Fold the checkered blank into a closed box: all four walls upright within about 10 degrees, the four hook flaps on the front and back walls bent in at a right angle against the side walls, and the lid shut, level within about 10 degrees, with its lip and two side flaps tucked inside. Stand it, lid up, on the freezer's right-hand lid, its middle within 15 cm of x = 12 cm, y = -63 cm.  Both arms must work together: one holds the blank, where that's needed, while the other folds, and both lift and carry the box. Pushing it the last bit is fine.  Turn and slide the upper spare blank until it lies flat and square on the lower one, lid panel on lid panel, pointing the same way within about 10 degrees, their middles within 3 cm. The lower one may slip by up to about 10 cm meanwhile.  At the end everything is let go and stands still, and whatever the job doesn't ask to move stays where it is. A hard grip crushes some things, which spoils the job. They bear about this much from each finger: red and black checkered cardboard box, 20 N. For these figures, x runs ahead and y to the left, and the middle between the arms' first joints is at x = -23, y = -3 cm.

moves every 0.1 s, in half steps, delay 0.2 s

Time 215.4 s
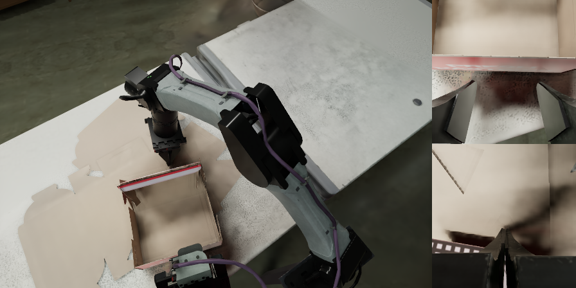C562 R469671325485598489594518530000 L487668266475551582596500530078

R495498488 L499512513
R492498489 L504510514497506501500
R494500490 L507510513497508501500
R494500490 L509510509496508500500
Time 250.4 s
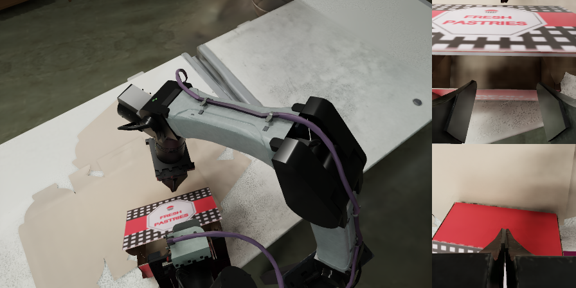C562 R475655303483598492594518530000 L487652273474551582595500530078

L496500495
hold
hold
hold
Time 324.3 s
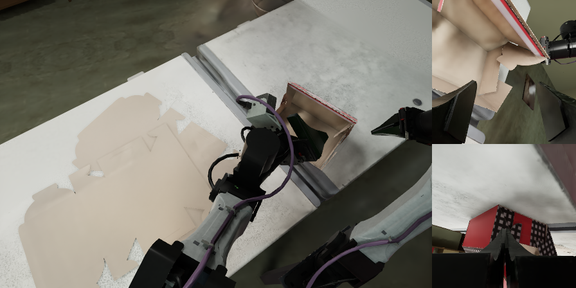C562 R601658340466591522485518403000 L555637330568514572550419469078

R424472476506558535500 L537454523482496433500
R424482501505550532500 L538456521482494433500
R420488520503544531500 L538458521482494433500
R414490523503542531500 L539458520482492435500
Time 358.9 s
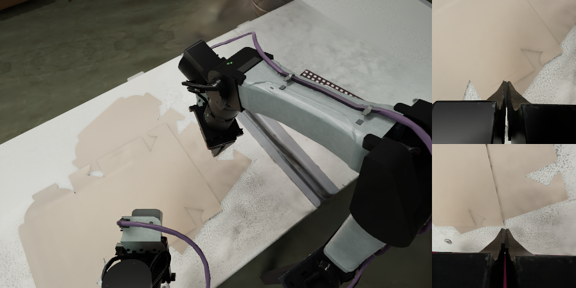C562 R496645319477597510589516543000 L473646276500552586600499501000

R441504458499486486500 L467530449488496500500
R456504459498488487500 L478526458490498501500
R458504460498488487500 L477530455490500501500
R456502459497490485500 L475532454488500500500
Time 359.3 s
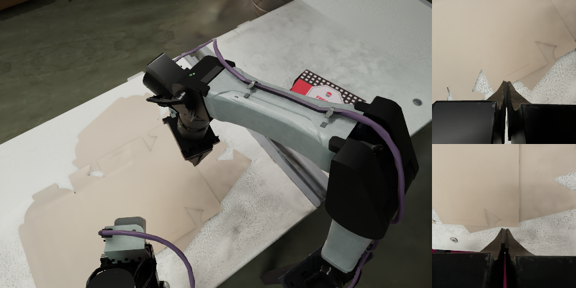C562 R485646313480598508585514551000 L467647272495554584600498508000

R444504457497486485500 L467532449487498502500
R459504459499488486500 L480528457490502501500
R465516455497488485500 L485534457489504503500
R467522461498490483500 L483542456487504502500
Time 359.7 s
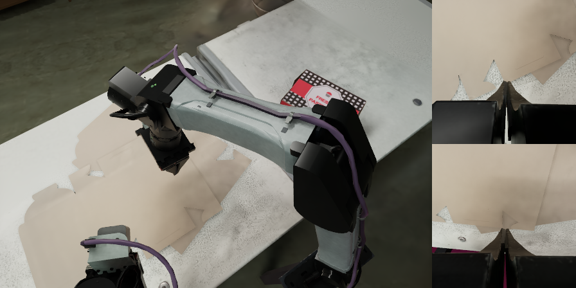C562 R474647308482598505581512558000 L461648268490557582599498514000

R462526465499490486500 L480544457488502500500
R482540471499494486500 L491546467493504501500
R503542479500498488500 L504546477495510502500
R513540493500502491500 L509542484497510501500
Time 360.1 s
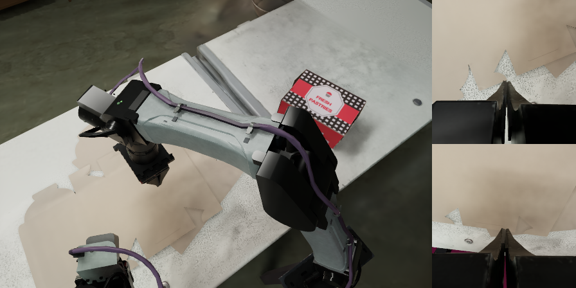C562 R466651303485599502576510564000 L457652264486560579598499518000

R513542498502502492500 L507530492502510501500
R509542500503502495500 L505522498505508503500
R506538501 L506516501507508504500
R506536501 L505514503507508504500
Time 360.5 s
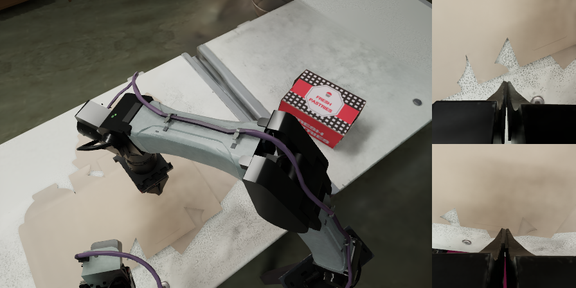C562 R467655300489599500576508565000 L457657261488563576599499517000

R506534501 L503514502505506503500
R504532500 L503516502505506503500
R506534501 L504518500505506503500
R506528501 L504514497505506503500
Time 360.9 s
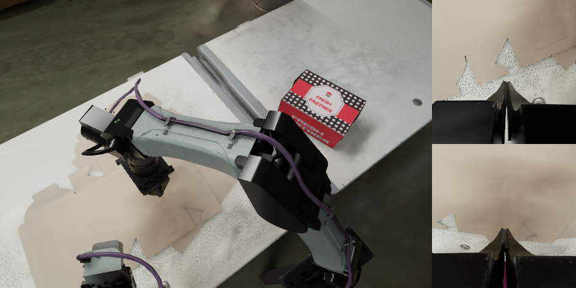C562 R467659300488599501576509565000 L457659261488563577599499517000

R507524499503502495500 L503510499505506503500
R509518500503502495500 L503506499505506503500
R510516499503502495500 L504506500505508503500
R510516499503502495500 L505508498505508503500
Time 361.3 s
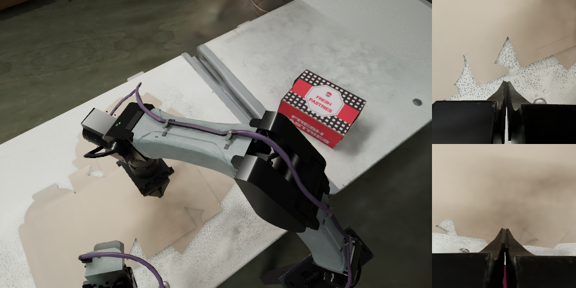C562 R466661301488599501576509565000 L457660261488563577599499517000

R510516499503502495500 L505508498505508503500
R509512500 L506506497503506502500
R504506500 L503498502504504500500
L503492504
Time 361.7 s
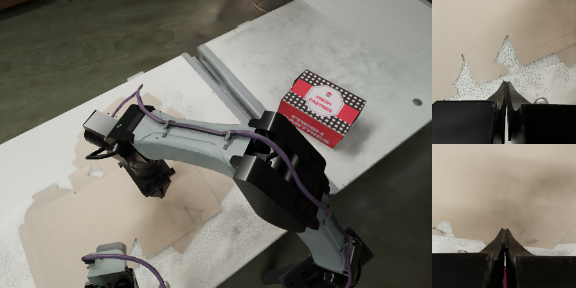C562 R467662301489599502576507564000 L457662260488563577599499515000

L501496503
hold
hold
hold
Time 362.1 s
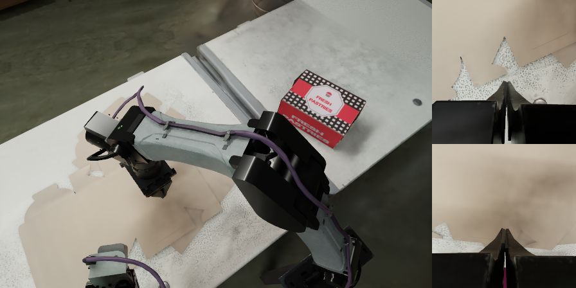C562 R468663301490599503577506564000 L458661261490561579599499513000

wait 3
R500516500 L499516497497500501500
R500530500 L499528497
R500528500 L499528497
R495528502 L499524502497498501500
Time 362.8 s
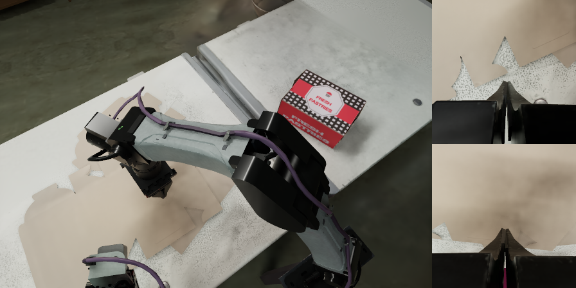C562 R468664301490599503577506564000 L457662261490561579599499514000

R492528502 L497518505
R494528503 L497516505
R496528503 L498516503
R497520501 L497508505
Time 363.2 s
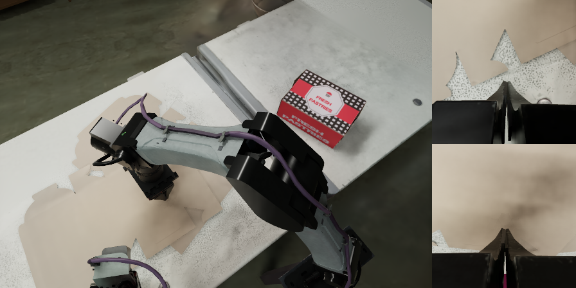C562 R468668301490599503577506564000 L458667260490563577599499514000

R496518500 L497508505
R495518502 L497510505
R495520502 L498516503
R497518501 L498514503
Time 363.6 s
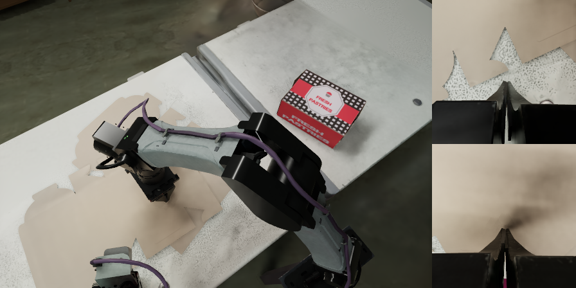C562 R468671301490599503577506564000 L457669260490562578599499514000

R500514500 L497506505
R500510500 L497500505
R498510499
R500510500
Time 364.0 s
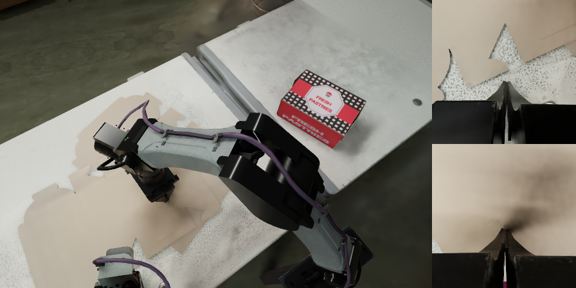C562 R468672301490599503577506564000 L457671260490563577599499514000

R500510500
R500510500
R498510499
R498510499
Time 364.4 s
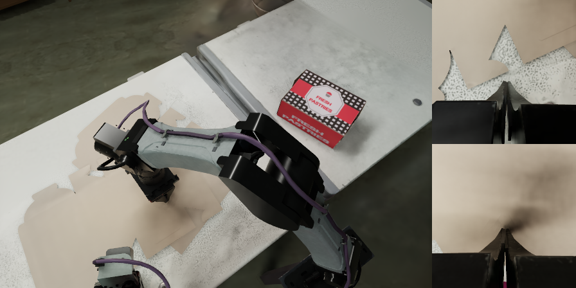C562 R468672301490599503577506564000 L457671261490562578599499514000

R498510499
R500510500 L498504499
R500508500 L498506499
R500508500 L498506499
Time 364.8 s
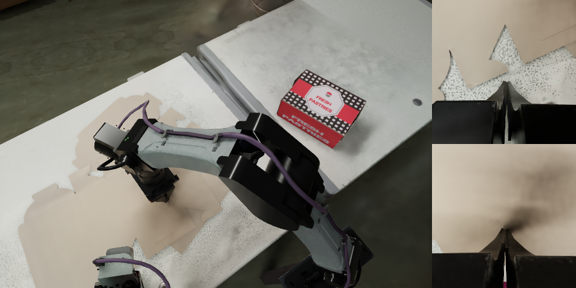C562 R468672301490599503577506564000 L457671261490562578599499514000

R500508500 L499506497
R500508500 L500506496
R498508499 L501506494
R498508499 L501506494
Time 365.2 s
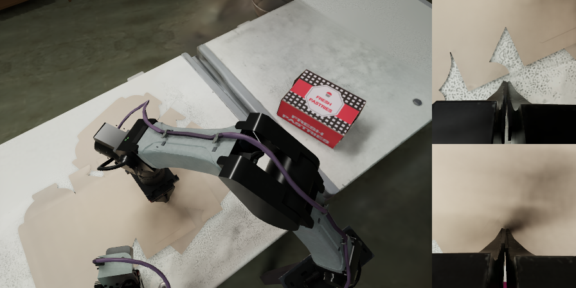C562 R468672301490599503577506564000 L457671261489561578599499514000

R498508499 L501506494
R500508500 L501506494
R500508500 L501506494
R500508500 L501506494
R498508499 L501506494
R498508499 L476504502499490502500
R498508499 L453500510503480502500
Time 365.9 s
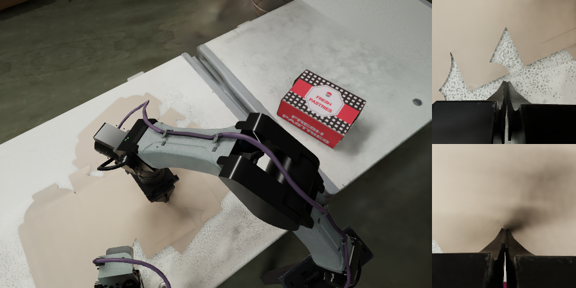C562 R468672301490599503577506564000 L457671261489561578599500514000

R500508500 L436496524510474503500
R500508500 L427496532511472504500
R501510498 L427494540515474506500
R503510495 L500500500500500500500
R503510495 L500500500500500500500
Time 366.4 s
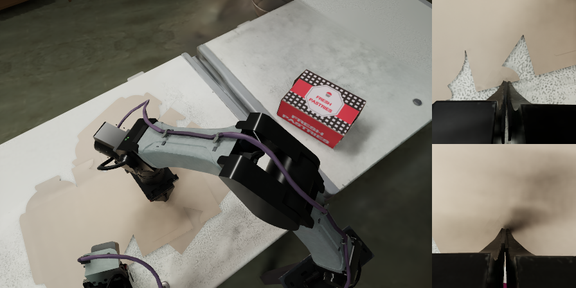C562 R467672301489599504577506564000 L450671264481558579597499524000

R505510491 L510504487
R505510491496498495500 L504506493
R505510491495498497500 L503506495
R505510491495498497500 L502506497
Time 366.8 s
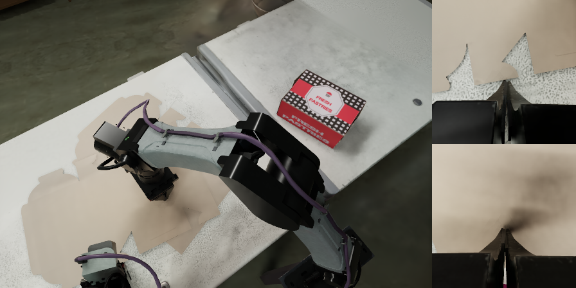C562 R467672302489599504577506564000 L449671265480557580597499525000

R505508491496498495500 L498492487496514500500
R505510491 L493478480496528500500
R505510491496498495500 L497478480502548501500
R505508491495498497500 L512478495509566500500
R505510491495498497500 L528478511516582500500
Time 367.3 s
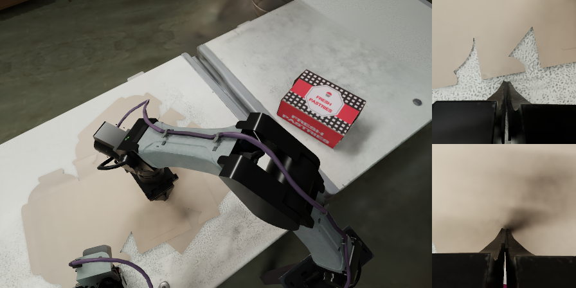C562 R467672302489599504577506564000 L447671261481559579597500524000

R505510491496498495500 L532472520522590501500
R505508491 L531470522530586500500
R505508491 L530472519536580497500
R505508491495498497500 L530476512540570495500
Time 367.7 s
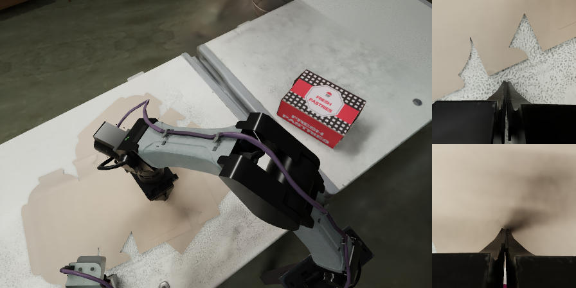C562 R467672302489599504577506564000 L446671259504558582600497497000

R505510491495498497500 L529478509541566493500
R505510491496498495500 L528480504542560491500
R505508491 L524480502540558490500
R505510491496498495500 L524488502533542491500
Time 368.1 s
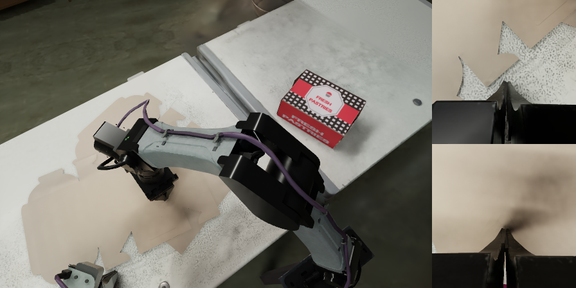C562 R467672302489599504577506564000 L447671261530547583595497468000

R505510491495498497500 L523496499524526493500
R505510491495498497500 L525504496516514495500
R505508491496498495500 L518510496508506493500
R505510491 L515510494504504493500
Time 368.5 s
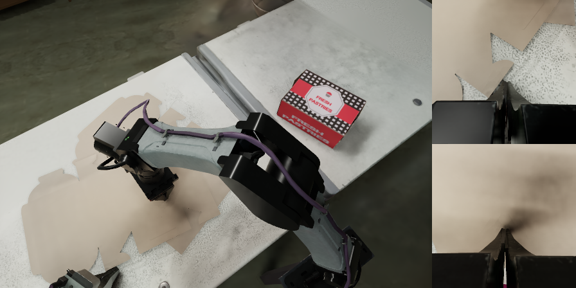C562 R467672302489599504577506564000 L447670262547535581586501450000

R505508491 L511510492501502494500
R505510491495498497500 L509510491
R505510491495498497500 L509510491497500494500
R505510491496498495500 L509512491497500494500
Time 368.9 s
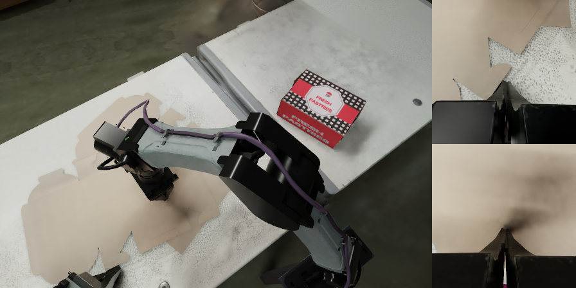C562 R467672302489599504577506564000 L448670262549532581585503448000

R505510491496498495500 L509512491497500494500
R505510491 L509510491497500494500
R505508491495498497500 L508510490496500495500
R505508491495498497500 L509512489496500495500
R505510491496498495500 L506508494496500495500
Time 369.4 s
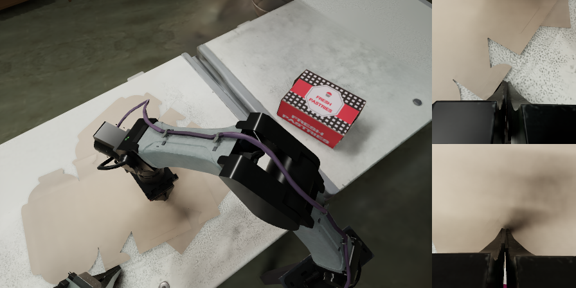C562 R467672302489599504577506564000 L448670262549531581585503448000

R505510491 L504504500494498494500
R505508491 L493504508494496494500
R505508491495498497500 L482504515496492495500
R505510491495498497500 L471504523497490498500
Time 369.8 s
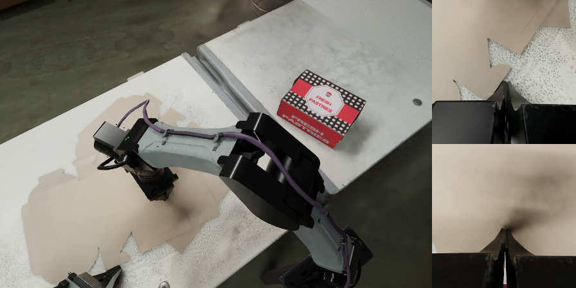C562 R467672302489599504577506564000 L448670263549531582585502448000

R505508491495498497500 L461504529498488499500
R505508491 L453504535499488502500
R505510491496498495500 L441502545501486507500
R505510491496498495500 L431502553500486512500
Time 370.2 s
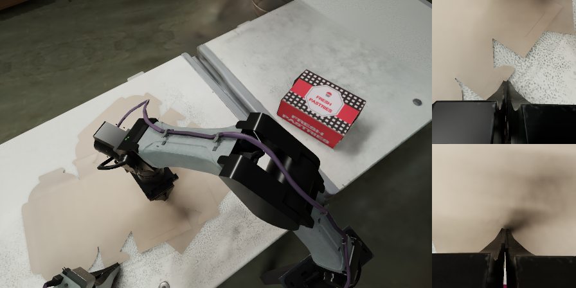C562 R467672302489599505577506564000 L447670264548530583587495452000

R506510490496498495500 L422502562500486516500
R507510488493498496500 L417502566500486521500
R506510485493498496500 L419504567502486522500
R507510483491498495500 L423504567500488521500
